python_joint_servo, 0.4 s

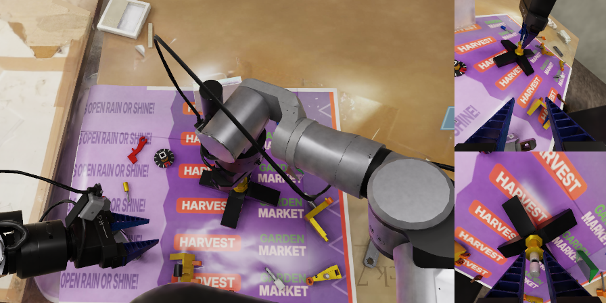R joints -93 -18 91 -64 -94 71 -79, 378 17 74, -2 3 -100, 83 -55 -3, 30. L joints 32 49 1 -123 106 46 144, 223 169 118, 43 -78 -46, -64 -62 45, 55. Camera 153 -4 862, 34 7 -94, 21 -98 0
right.servo_j([-1.630, -0.311, 1.582, -1.122, -1.633, 1.231, -1.383])
right.gripper.move(0.030)
left.servo_j([0.550, 0.852, 0.013, -2.139, 1.855, 0.800, 2.507])
left.gripper.move(0.055)

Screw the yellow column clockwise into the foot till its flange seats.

right.servo_j([-1.593, -0.339, 1.548, -1.133, -1.608, 1.221, -0.861])
right.gripper.move(0.000)
left.gripper.move(0.056)
